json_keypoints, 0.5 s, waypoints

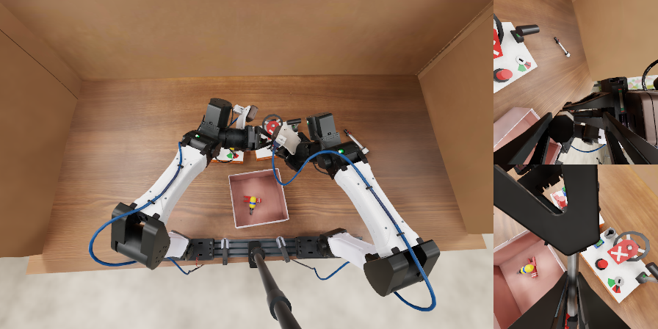R 290 -79 221, 30 56 -77, 88 -47 0, 11. L 313 -38 262, 8 -91 -41, -27 -41 87, 57. Camera 31 33 899, 31 -1 -95, -2 -100 0
{"right": {"points": [253.8, -146.9, 313.0, 276.5, -71.9, 220.8, 303.5, -86.4, 220.7]}, "left": {"points": [303.1, 71.5, 310.6, 302.2, -53.5, 295.2, 323.1, -21.9, 228.4]}}

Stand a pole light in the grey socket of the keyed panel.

{"right": {"points": [253.2, -146.6, 313.1, 280.3, -74.5, 220.6, 297.9, -84.0, 220.5]}, "left": {"points": [302.3, 70.7, 296.5, 305.4, -51.0, 272.2, 320.0, -23.3, 217.4]}}
